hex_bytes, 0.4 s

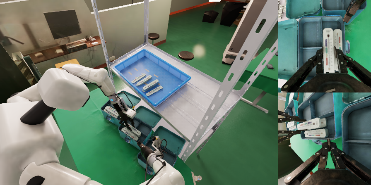R -5 905 395, -30 70 64, 55 68 -49, 0. L -53 892 505, 40 87 -29, -58 0 -82, 30. Camera 1047, 0 72 69, 100 0 0

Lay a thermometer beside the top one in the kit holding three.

800800800800800800FFF7D1803867800800800CF9
